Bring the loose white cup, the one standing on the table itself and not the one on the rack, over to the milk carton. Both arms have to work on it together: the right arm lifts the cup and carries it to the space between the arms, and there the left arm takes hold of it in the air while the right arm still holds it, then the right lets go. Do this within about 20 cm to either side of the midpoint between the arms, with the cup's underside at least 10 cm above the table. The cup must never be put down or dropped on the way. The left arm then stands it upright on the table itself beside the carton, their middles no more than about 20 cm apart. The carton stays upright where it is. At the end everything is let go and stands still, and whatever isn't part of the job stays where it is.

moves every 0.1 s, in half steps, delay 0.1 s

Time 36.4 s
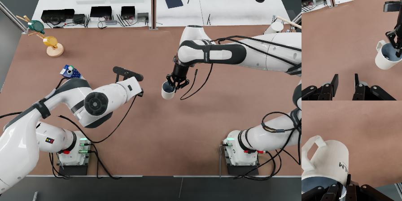C570 R529705340485587452595500469012e619593298 L478676333520580556594501465034e375603221

R416488504 L528534519
R418488506 L528532521
R422488504 L526530521
R444492507 L520518516
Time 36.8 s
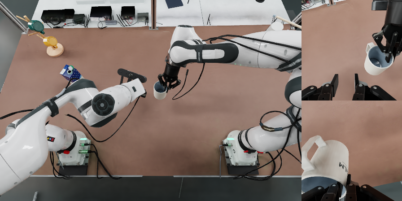C570 R517704339483586452594500467012e616596303 L481681335520581556594501465034e380602224

R454492507 L518512516
R462492507 L516508516
R464490505 L516506516
R466490503 L516506516
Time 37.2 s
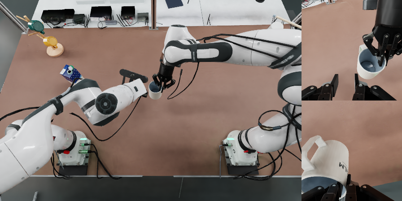C570 R511704339483586452594500467012e613599307 L482684336520581555594500465034e383601226

R468490503 L514504514
R470490503 L514502514
R472492503 L514502514
R474492503 L514502514
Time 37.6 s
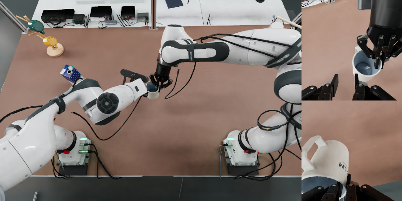C570 R507704339483586452594500467012e611600309 L482686337520581555594500466034e384600227

R478492504 L514500514
R482492502 L514498512
R488492502 L512496510
R492492502 L512494508
